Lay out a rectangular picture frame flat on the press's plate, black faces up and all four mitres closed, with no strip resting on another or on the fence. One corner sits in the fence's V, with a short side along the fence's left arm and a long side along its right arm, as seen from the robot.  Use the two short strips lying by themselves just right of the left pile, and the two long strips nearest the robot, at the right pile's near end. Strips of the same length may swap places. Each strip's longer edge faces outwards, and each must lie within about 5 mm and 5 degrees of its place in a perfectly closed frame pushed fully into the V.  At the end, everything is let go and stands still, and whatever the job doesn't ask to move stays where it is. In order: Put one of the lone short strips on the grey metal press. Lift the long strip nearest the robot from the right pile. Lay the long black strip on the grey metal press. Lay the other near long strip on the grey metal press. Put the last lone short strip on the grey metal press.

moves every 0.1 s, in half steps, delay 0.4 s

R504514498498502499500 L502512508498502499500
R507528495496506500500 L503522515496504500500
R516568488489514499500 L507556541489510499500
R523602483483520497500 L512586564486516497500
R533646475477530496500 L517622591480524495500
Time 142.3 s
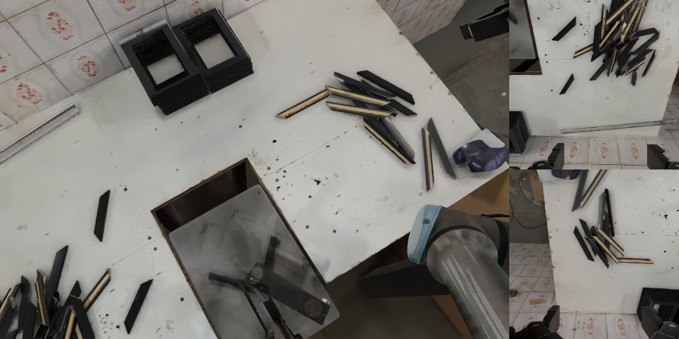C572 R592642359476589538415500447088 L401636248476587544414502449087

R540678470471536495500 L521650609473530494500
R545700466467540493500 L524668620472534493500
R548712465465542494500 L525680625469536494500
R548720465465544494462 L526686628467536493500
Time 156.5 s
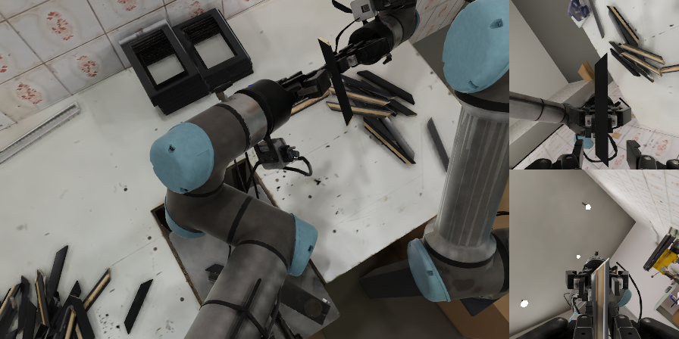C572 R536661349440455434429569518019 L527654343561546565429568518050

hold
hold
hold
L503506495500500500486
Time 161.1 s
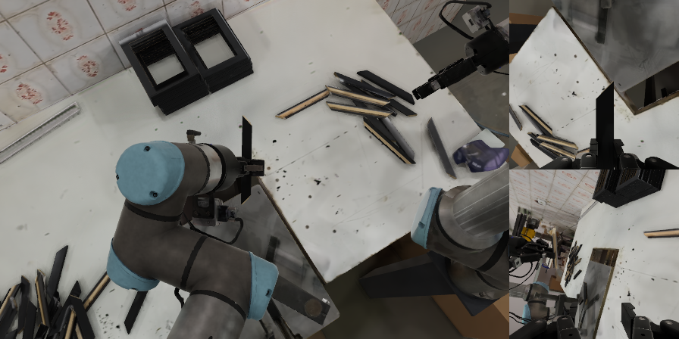C572 R588695350421550464534584543050 L494694310531591527405527515019

R622644448522546388500 L443672414475512532490
R606638452519540403500 L459656431484508521490
R575610465515528430500 L476614454490504513490
R553586472512520451500 L486580469494502506490
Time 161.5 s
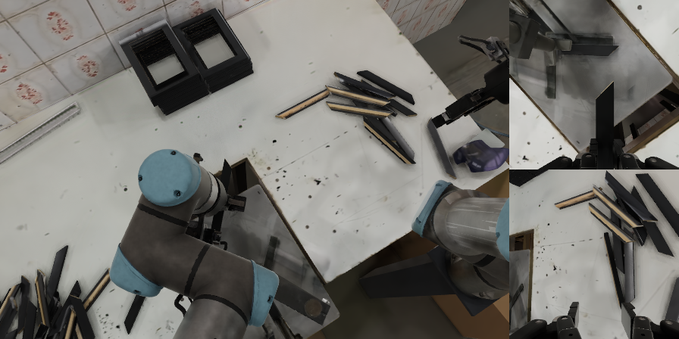C572 R605713342455588484580547538050 L482715296509599507403507521019

R531556483507512472500 L492548482
R518534489504506484500 L495526488
R508518493502502492500 L497514494
R505508496 L499508495
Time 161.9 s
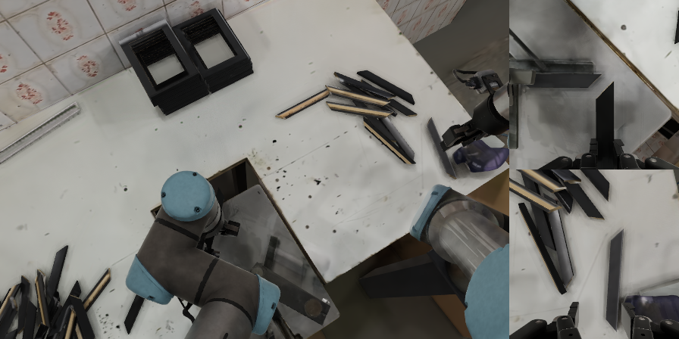C572 R617728337490599496596511526050 L477732289501600500403501524019

R501504498 L499504497
L499504497
hold
hold
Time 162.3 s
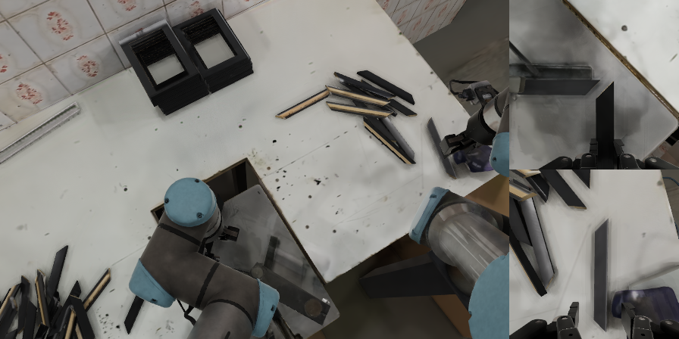C572 R619732336496600498597504524050 L477735288500600500403500524019

hold
hold
hold
R499500506500500500482 L502502501
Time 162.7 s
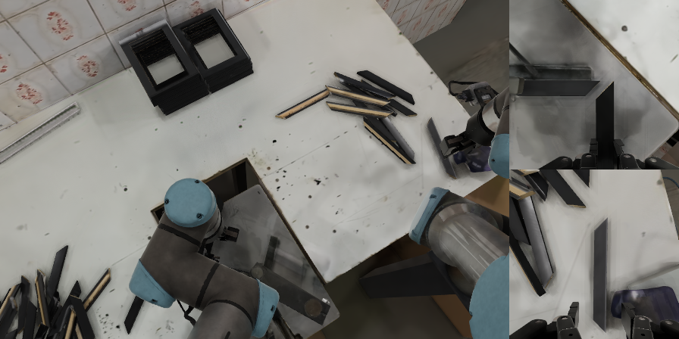C572 R619733336497600498597504524050 L477735287500600500403500524019

R497500514500500500482 L503506499
R491500536500500500482 L505514499
R488500558 L509522496
R482506580 L512528495
R478512596 L515530495
R479530594 L515526495
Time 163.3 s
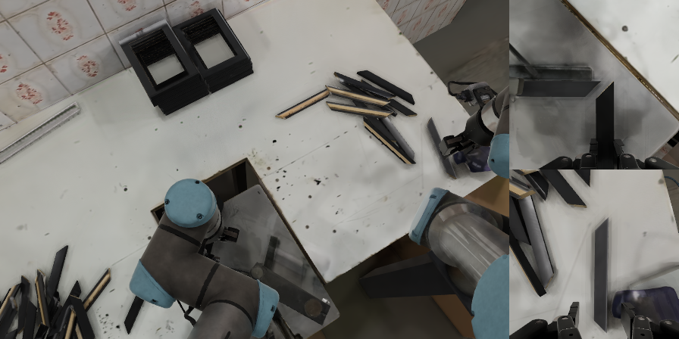C572 R619733336496600497597504524035 L477736287500600500403500524019

R478546587 L515520495
R483558566 L514514496
R488564549 L511510497
R492558530 L507506500
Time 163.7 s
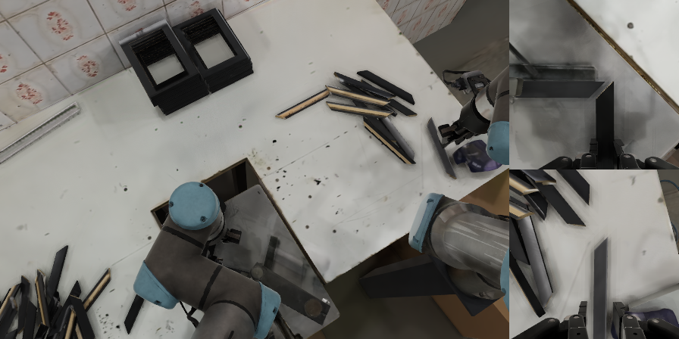C572 R617734346497600497597504524032 L479739287500600500403500524019

R496550519 L503502499
R497538510
R498530503
R499518502
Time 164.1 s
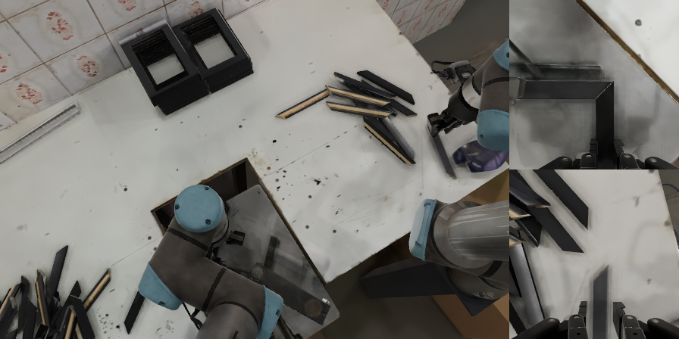C572 R615741353497600497597504524032 L480741286500600500403500524019

R499512502
R500506500
R500504500
R500502500500500500468
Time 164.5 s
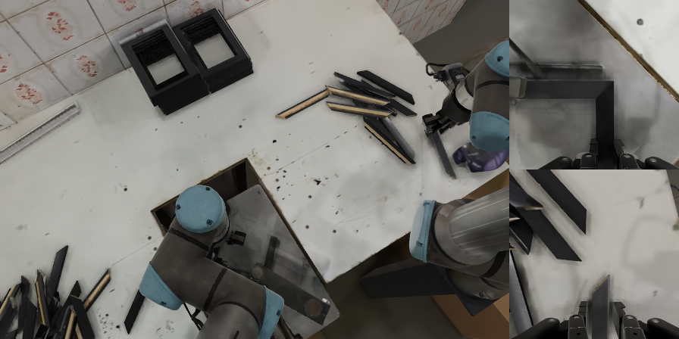C572 R614745354497600498597504524032 L480741286500600500403500524019

R500502500500500500468
R500502500500500500468
hold
R500500500500500500481
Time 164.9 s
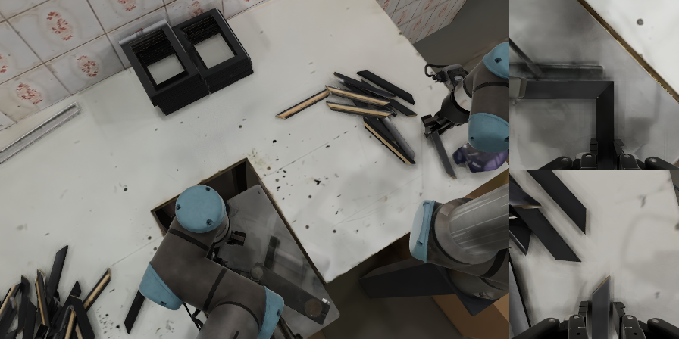C572 R614746354497600498597504524032 L480741286500600500403500524019

R500500500500500500481
R500494500500500500481 L500500500500502500521
R500490500 L500500500500502500521
R488466498 L500498500500502500521
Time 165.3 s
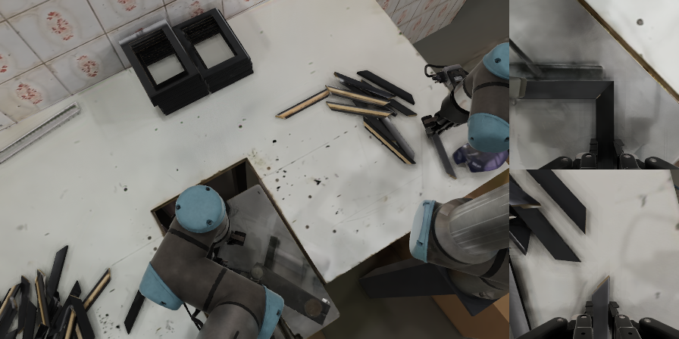C572 R614746354497600498597504524019 L480741286500600500403500524019

R476446493500504500490 L502496501502500501521
R440424484500508500490 L500484500502500501520
R407410472501514498490 L500472500502500501506
R365416458501520498490 L483444490
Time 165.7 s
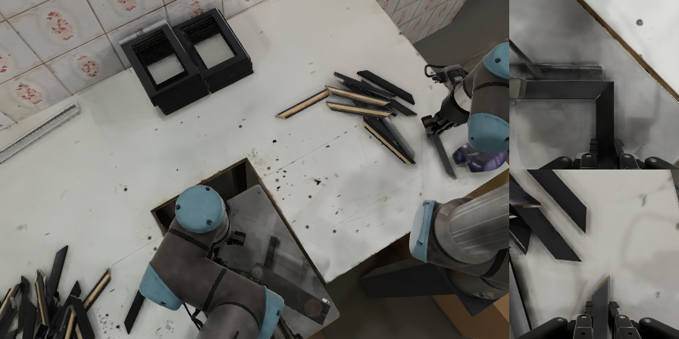C572 R614746354497600497597504524019 L480741286500600499403500524020

R335424447501524498490 L466422483500502500500
R311444436501528498490 L432404461500504500510
R297458428501530498490 L401396439500508500510
R291474422501532498490 L372406413500510500510
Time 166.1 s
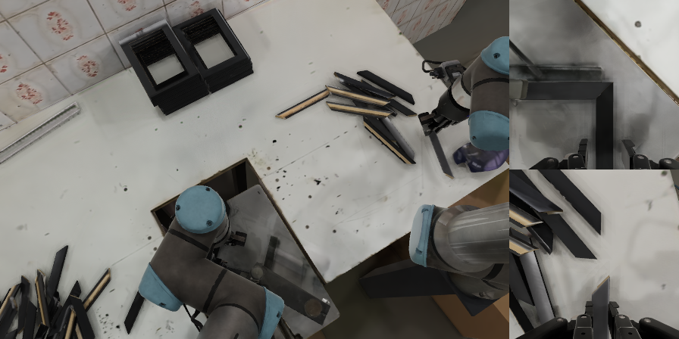C572 R606737352497600497598504520019 L480739286500600500403500525040

R287484417501532498490 L351420390500510500510
R287494413501532498490 L338450375500512500505
R286502410502532497490 L333474365500512500500
R288508407502532497490 L346510371500510500500
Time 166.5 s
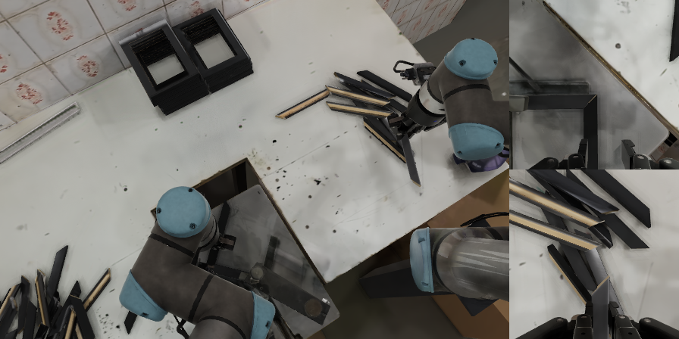C572 R583731344497600498600503509019 L471727281500600500404500527044

R290512403502532497490 L359536380500510500500
R294518396501530498490 L392552406500508500500
R297522388501530498490 L421558429
R307528378501526498490 L451544456
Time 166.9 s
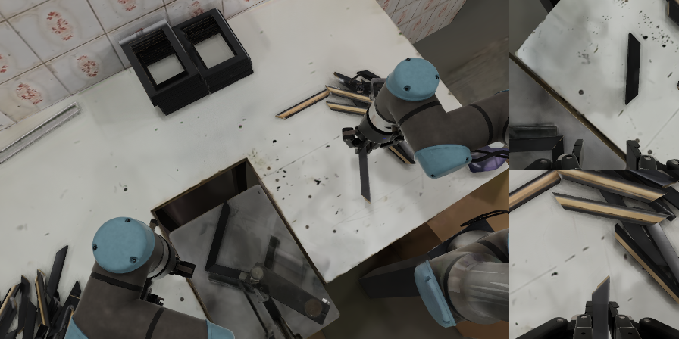C572 R558730334498600498600502495019 L452721266500600500405500532050

R315532369501522498490 L471530474
R341532370501516498490 L486516488
R366532375501510498490 L492510493
R404526402 L497504498
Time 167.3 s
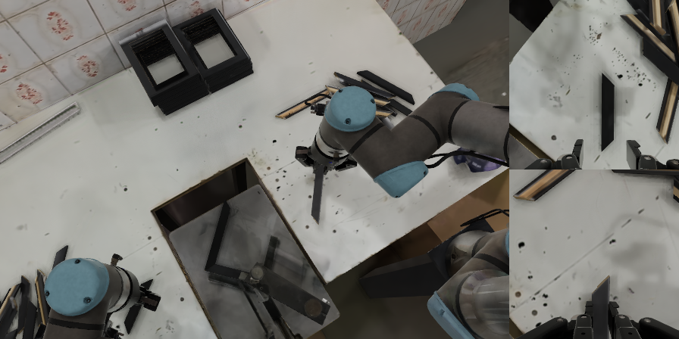C572 R533733322499600499598501483019 L439727255500600500406500535050

R435518424
R462512453
R478506474
R489502487
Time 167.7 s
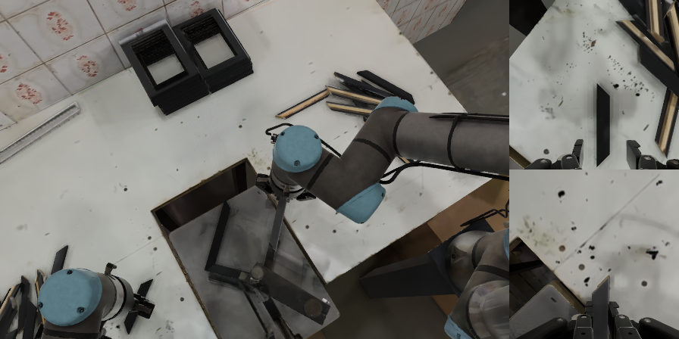C572 R515737306500600499597500476019 L438729253500600500406500535050

R494500494
R497498498
R497498501
hold
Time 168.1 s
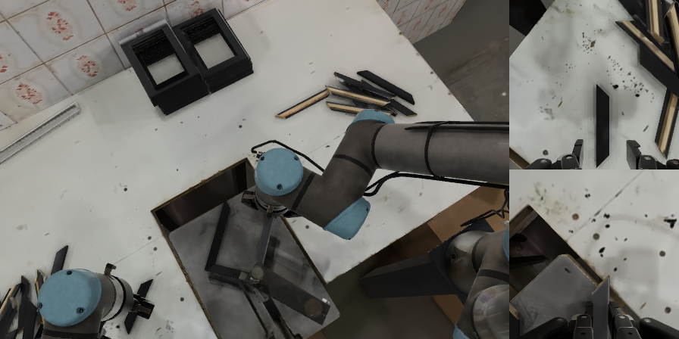C572 R510738301500600499597499476019 L437729253500600500406500535050

hold
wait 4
R500502496 L499506497500500500487
R500502493 L497514494500500500487
R498506483 L495532488500500500487
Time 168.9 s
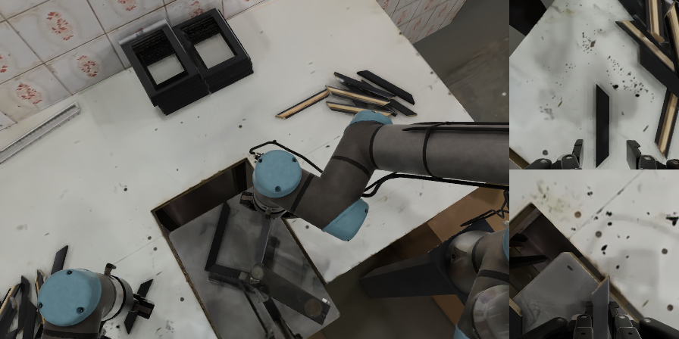C572 R510738301500600500597500476019 L437729253500600500406500535050

R496508475 L494550483
R496510468 L494562483500500500493
R498512464 L493570484
R498512467 L495564488
